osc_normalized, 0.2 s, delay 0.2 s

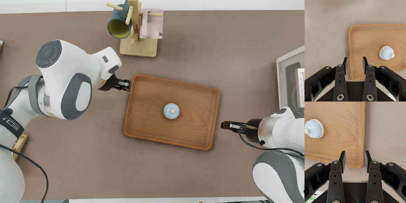R 405 -269 131, 7 34 -94, -21 -91 -35, 38. L 557 107 125, -8 -33 -94, -21 -92 34, 38. Camera 437 -1 881, 9 0 -100, -3 -100 -1

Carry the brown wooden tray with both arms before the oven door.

[0.000, 0.000, 0.000, 0.000, 0.000, 0.000, 0.12, 0.004, 0.003, 0.002, 0.000, 0.000, 0.000, 0.12]
